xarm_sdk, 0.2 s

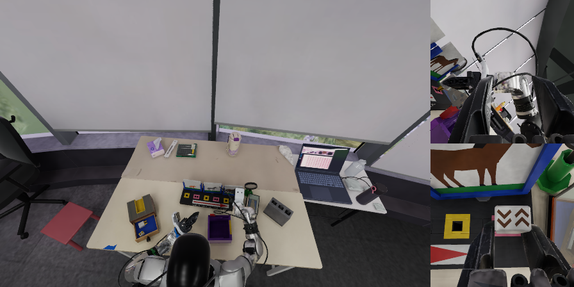R 381 -183 61, 64 -3 -77, -4 -100 0, 25. L 244 27 155, 55 -67 50, -66 2 75, 39. Camera -56 -62 1019, 67 3 -74, 8 -100 3
right.set_servo_cartesian([380.9, -182.6, 61.1, -179.9, -40.0, -2.6])
right.set_gripper_position(259)
left.set_servo_cartesian([243.7, 27.2, 155.3, 56.4, -25.5, 55.4])
left.set_gripper_position(408)

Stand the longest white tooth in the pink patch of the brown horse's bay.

right.set_servo_cartesian([381.4, -181.9, 60.8, -179.9, -40.3, -2.5])
right.set_gripper_position(0)
left.set_servo_cartesian([243.6, 27.2, 155.2, 56.4, -25.6, 55.3])
left.set_gripper_position(413)
